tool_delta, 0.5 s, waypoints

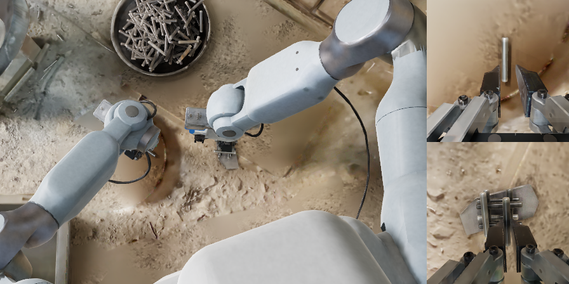R 32 1380 251, 0 100 -1, 8 1 100, 8. L -166 1404 238, 0 100 1, 57 -1 82, 16. Camera 1438, 0 98 18, 100 0 0

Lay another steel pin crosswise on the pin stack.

R501502500500500500492 L501497502500500500501
